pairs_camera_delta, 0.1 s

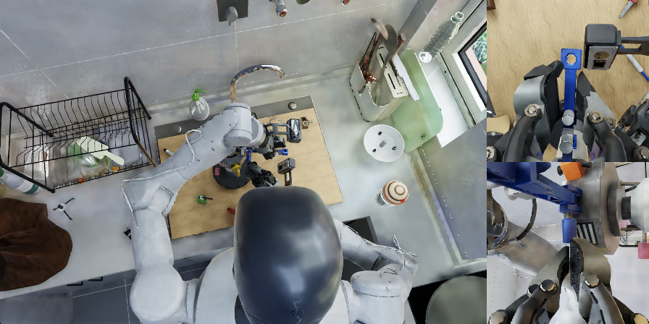R 20 10 1093, -66 -74 -10, -49 33 81, 0. L 111 -37 1107, 52 25 82, 2 95 -30, 11. Camera 1243, -1 -32 -95

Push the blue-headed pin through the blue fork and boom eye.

R: position x=+3 y=-7 z=+3 rotation rx=-0.6 ry=+0.7 rz=+1.2 | L: position x=+3 y=+2 z=-2 rotation rx=-0.1 ry=+0.4 rz=+0.3 grip=-2
